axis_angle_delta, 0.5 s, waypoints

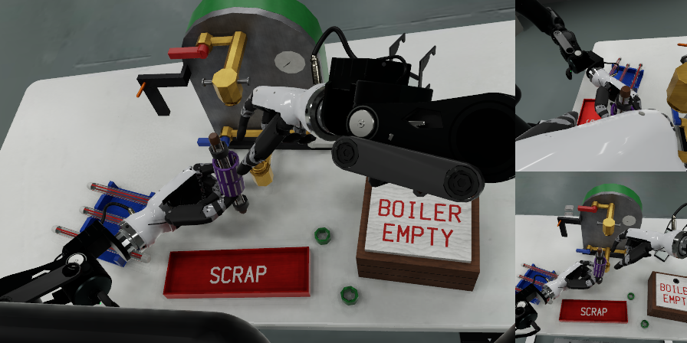R 357 -32 224, -23 84 -49, 97 19 -13, 49, tips -42 116 190, -43 182 205, -49 122 151, -69 128 142, -89 134 133. L 371 7 110, 12 -97 22, 99 10 -10, 14, tips 37 103 197, 40 153 209, 44 111 154, 66 116 149, 87 119 142. Camera 6 -209 714, 53 25 -81, 13 -97 -22

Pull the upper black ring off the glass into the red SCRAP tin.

right position: -0.2 1.5 -0.1; rotation: -0.22 -0.48 0.85 1.8; gripper: 4.6; thumb: 0.0 0.0 0.0; index: 0.0 0.0 0.0; middle: 0.0 0.0 0.0
left position: -1.1 0.7 0.0; rotation: 0.06 -0.99 -0.14 2.3; gripper: 0.0; thumb: 0.0 0.0 0.0; index: 0.0 0.0 0.0
